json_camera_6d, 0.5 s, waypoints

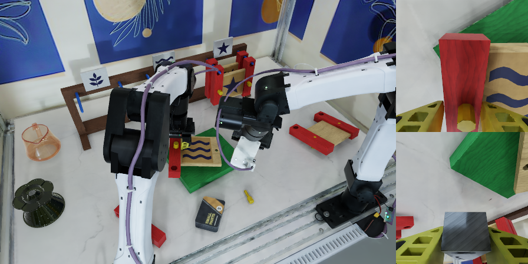R 140 17 792, 1 24 97, -95 -31 8, 33. L -67 41 817, -9 71 70, 99 3 10, 32. Camera 693, 0 -71 -70
{"right": {"position": [0.140, 0.017, 0.792], "rotation": [-0.325, 0.920, -0.221, -0.946, -0.314, 0.083], "gripper": 0.033}, "left": {"position": [-0.067, 0.041, 0.817], "rotation": [-0.045, -0.706, 0.707, 0.995, 0.033, 0.096], "gripper": 0.032}}

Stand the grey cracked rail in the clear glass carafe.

{"right": {"position": [0.180, -0.076, 0.823], "rotation": [-0.836, 0.545, -0.058, -0.547, -0.823, 0.153], "gripper": 0.000}, "left": {"position": [-0.067, 0.041, 0.817], "rotation": [-0.045, -0.706, 0.707, 0.995, 0.033, 0.096], "gripper": 0.022}}
